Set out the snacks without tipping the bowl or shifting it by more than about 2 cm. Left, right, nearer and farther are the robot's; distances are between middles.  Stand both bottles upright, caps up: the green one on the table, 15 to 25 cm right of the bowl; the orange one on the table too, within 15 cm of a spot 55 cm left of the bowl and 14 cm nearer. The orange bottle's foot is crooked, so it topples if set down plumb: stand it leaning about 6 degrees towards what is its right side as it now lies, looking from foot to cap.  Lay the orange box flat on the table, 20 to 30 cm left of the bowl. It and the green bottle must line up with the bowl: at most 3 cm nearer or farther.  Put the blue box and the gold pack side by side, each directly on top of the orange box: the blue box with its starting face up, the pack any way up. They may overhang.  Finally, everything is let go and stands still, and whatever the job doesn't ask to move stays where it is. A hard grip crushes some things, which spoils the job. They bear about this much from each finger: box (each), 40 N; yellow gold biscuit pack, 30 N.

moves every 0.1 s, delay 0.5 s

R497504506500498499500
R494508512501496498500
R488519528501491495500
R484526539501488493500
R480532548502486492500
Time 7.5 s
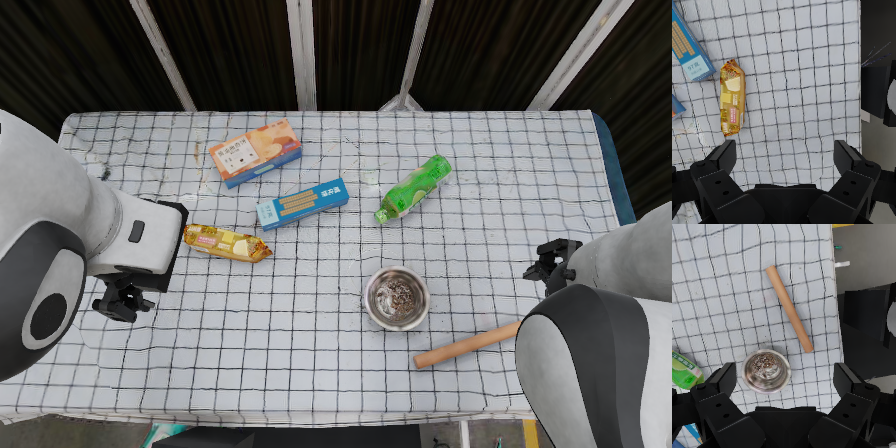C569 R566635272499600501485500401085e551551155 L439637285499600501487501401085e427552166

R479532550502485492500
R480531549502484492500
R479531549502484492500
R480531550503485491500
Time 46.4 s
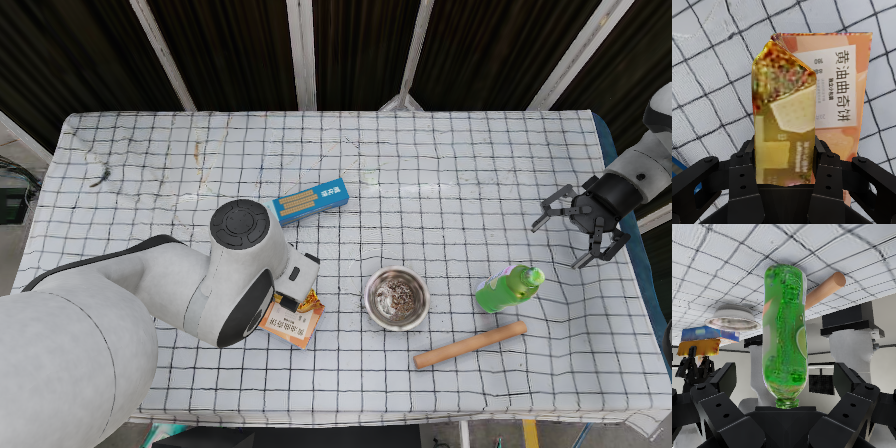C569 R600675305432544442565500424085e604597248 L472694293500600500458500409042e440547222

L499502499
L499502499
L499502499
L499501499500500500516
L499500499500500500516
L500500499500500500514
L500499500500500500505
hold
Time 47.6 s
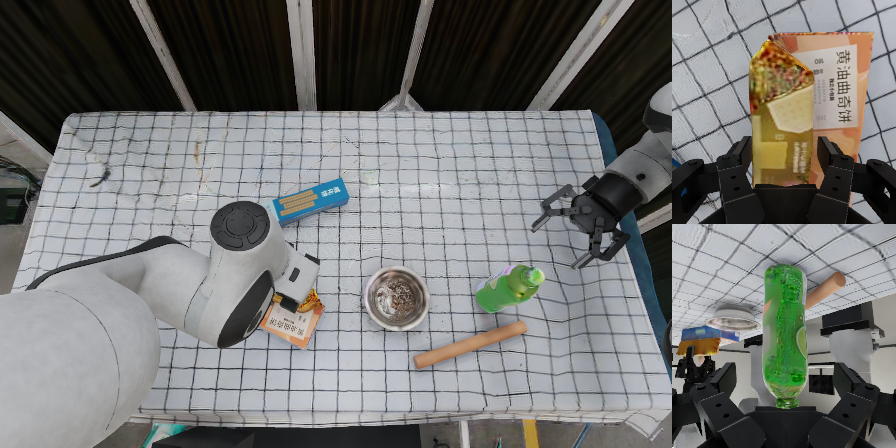C569 R600675305432544442565500424085e604597248 L472695293500600500458500409058e440547223

L500485499
L500476499
L499473499500498500500
L499466501500490500500
L500460503499484500500
L506471522499482500500
L510487540499480500500
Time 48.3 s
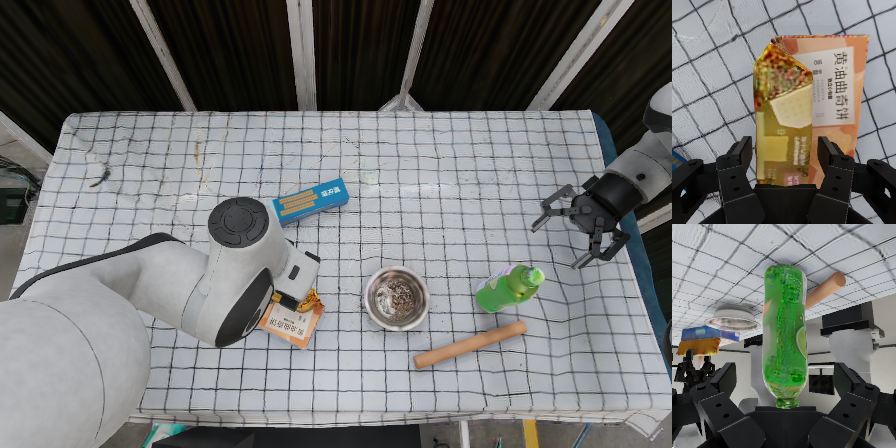C569 R600675305432544442565500424085e604597248 L473689293500600500458500409058e438545217

L513508558499479500514
L514514563499479501514
L514512564500478501511
L514512563500478501500
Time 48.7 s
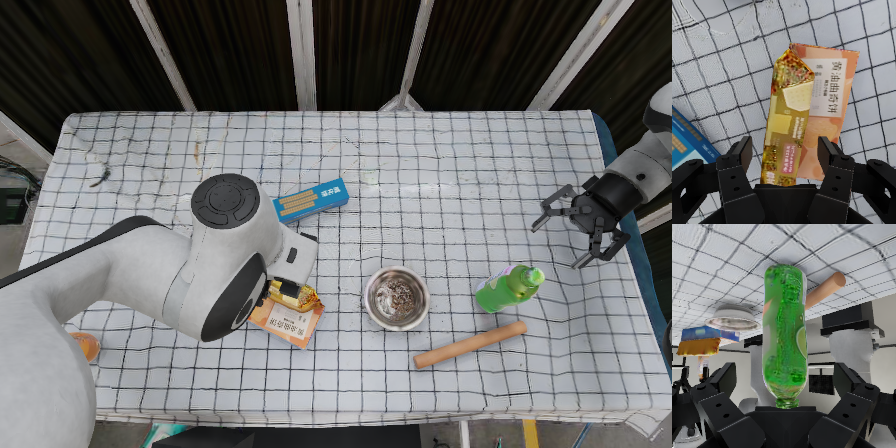C569 R600675305432544442565500424085e604597248 L472676295500600501473501404058e435544210

L512511555499482500500
L509510548499485500500
L506505530499490500500
L504502519500494500500
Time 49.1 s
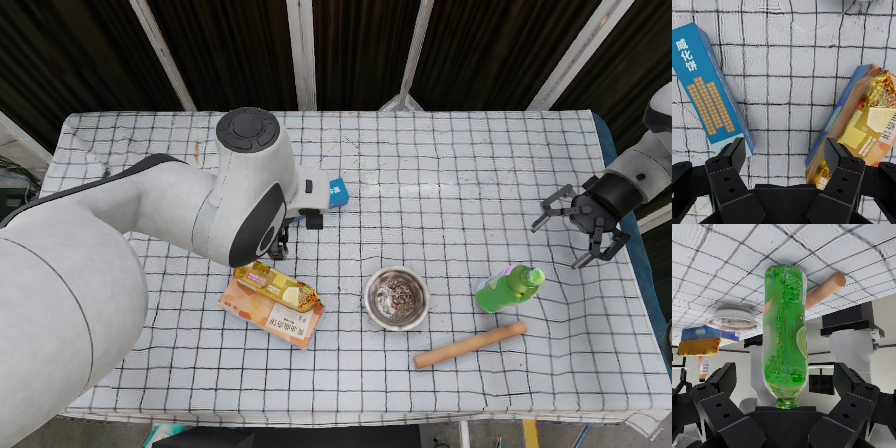C569 R600675305432544442565500424085e604597248 L477678318500600500505500400071e441548227

L502501506500497500500
L501501502
hold
hold
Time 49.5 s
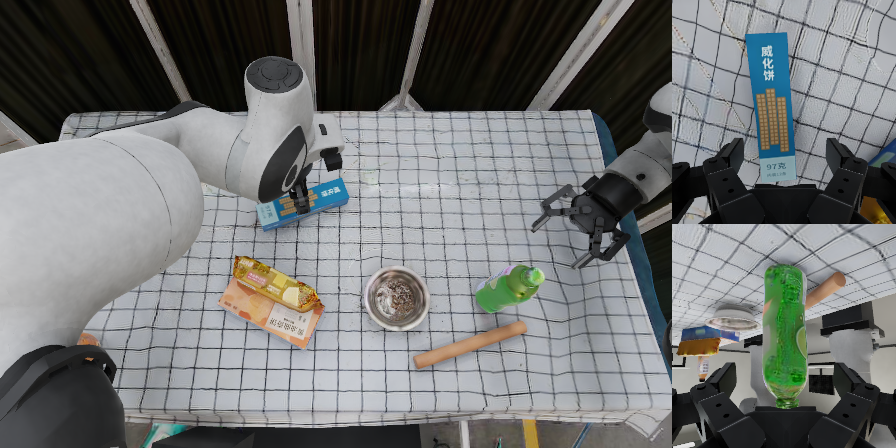C569 R600675305432544442565500424085e604597248 L482682339500600500530500405072e446556244

hold
hold
L500510500
L500520499
